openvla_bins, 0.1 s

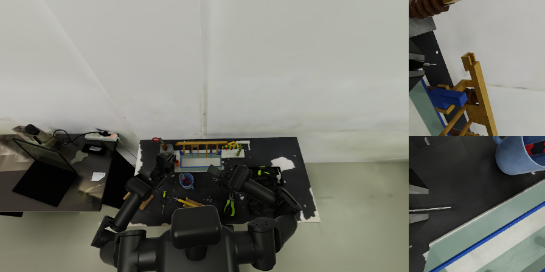R 89 278 1221, -28 24 93, 45 -82 35, 26. L -195 130 1191, 38 -49 78, 91 37 -20, 13. Camera 1300, 0 -47 -89

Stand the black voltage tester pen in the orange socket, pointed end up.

128 128 129 122 134 122 62 129 130 134 128 128 128 0
